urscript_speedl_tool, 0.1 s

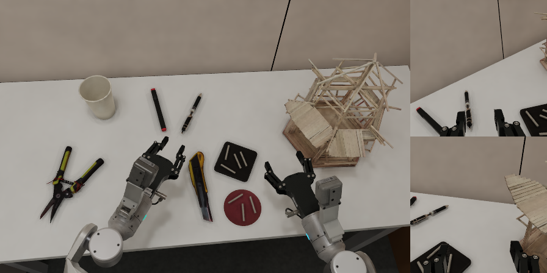R 186 746 341, -32 10 94, 94 -4 33, 72. L -69 727 370, 43 11 90, 89 13 -44, 36. Camera 870, 1 88 48, 100 -1 0

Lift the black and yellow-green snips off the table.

speedl(in_tool([0.000, 0.000, 0.000, 0.00, 0.00, 0.00]), a=5) # right
rq_move(0) # right
speedl(in_tool([-0.104, -0.217, -0.114, 0.24, -0.95, -0.32]), a=5) # left
rq_move(136) # left
